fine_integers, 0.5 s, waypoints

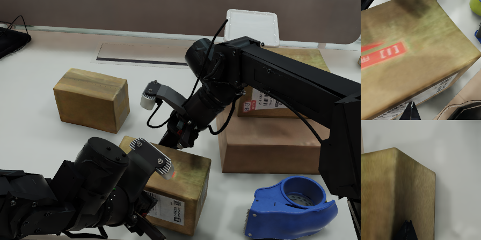R 357 50 98, -18 61 -77, 94 -12 -31, 0. L 237 57 93, 55 -50 -67, -68 -73 -1, 0. Camera -117 10 623, 73 1 -69, 5 -100 3
35659,4994,9800,-19435,-15452,-3374,0,23659,5666,9288,24555,-9687,10930,0

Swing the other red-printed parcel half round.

37094,6418,10156,-19569,-15391,-3090,1280,22541,2866,10164,24673,-9338,11148,1280
